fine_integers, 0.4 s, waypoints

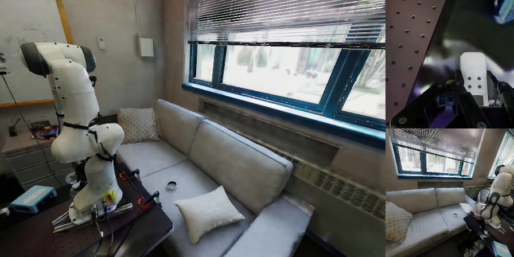R -88 221 349, -51 -17 -84, -30 95 -1, 34. Camera -72 -671 1043, 62 65 -44, 74 -67 5
-8847,22085,34919,3885,-25504,1227,3445

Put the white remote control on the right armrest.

-8116,25312,43094,3847,-25565,1095,24
